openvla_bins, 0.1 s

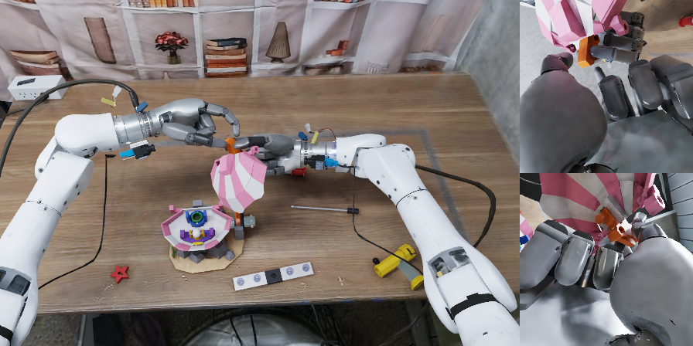R -53 -54 772, -71 14 -69, 67 -18 -72, 14, tips -44 -152 230, -44 -175 230, -14 -138 140, 5 -143 133, 21 -150 124. L -63 -66 766, 79 61 -11, 48 -50 72, 34, tips -67 146 221, -67 190 221, -32 150 130, -10 154 129, 2 168 110. Camera 875, 0 -57 -82

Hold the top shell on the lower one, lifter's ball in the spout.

128 128 128 128 128 128 13 128 128 128 128 128 128 128 128 128 128 128 128 128 128 128 129 129 128 128 128 128 86 128 128 128 128 128 128 128 128 128 128 128 128 128 128 128
